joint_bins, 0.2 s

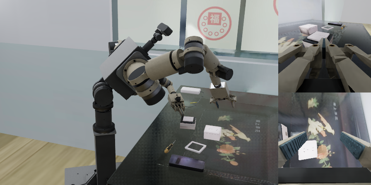R joints 81 51 115 96 -54 17 -33, 647 -336 167, 47 32 -82, 79 -57 23, 76. L joints -139 -107 150 -98 -34 51 38, 476 -129 53, -1 -96 -27, -100 1 0, 0. Base. Camera -153 -1863 856, 19 92 -34, 98 -21 0

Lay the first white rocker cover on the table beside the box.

116 162 139 129 122 143 161 255 128 128 128 128 127 127 129 0 128 128 128
